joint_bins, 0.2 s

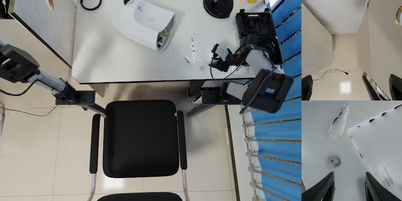R joints -17 63 27 -44 -37 -78, 188 -350 55, 29 55 -78, 90 -44 3, 42. L joints 40 89 111 -89 18 36, 273 561 319, 49 1 -87, 0 -100 -1, 98. Camera -209 -15 879, 22 0 -98, 0 -100 0

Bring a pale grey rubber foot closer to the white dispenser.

127 127 127 128 128 128 109 128 128 128 128 128 128 255
